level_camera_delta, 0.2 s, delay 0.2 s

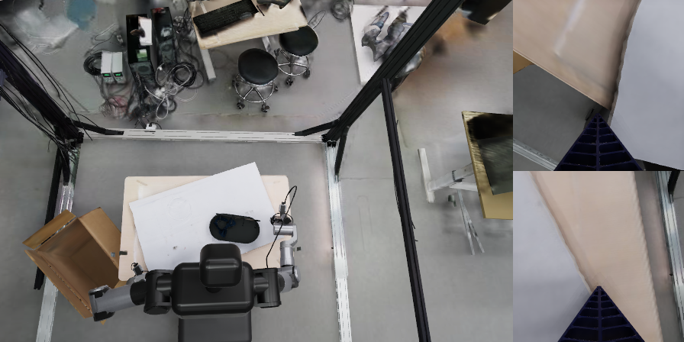R 394 2130 373, 5 90 43, 100 -2 -8, 0. L -338 2135 6, -12 99 11, 79 3 61, 0. Camera 2152, 11 95 30, 99 -12 0

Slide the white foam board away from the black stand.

R478504564499497502500 L562500470500491496500
